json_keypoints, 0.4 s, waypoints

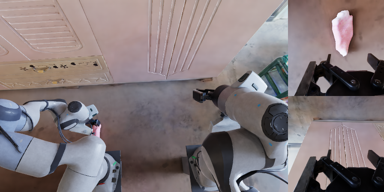R 247 -202 805, 50 1 -86, -1 100 0, 88. L 274 407 168, -10 3 -99, 26 97 0, 88. Camera 31 47 1445, 31 -1 -95, -7 -100 -1
{"right": {"points": [187.0, -203.6, 909.1, 248.0, -256.2, 805.2, 246.8, -148.6, 805.7]}, "left": {"points": [285.8, 403.1, 287.4, 288.1, 458.8, 168.1, 260.5, 354.4, 167.8]}}

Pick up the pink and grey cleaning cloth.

{"left": {"points": [286.6, 405.6, 130.2, 279.7, 462.8, 11.9, 252.5, 358.3, 12.2]}}
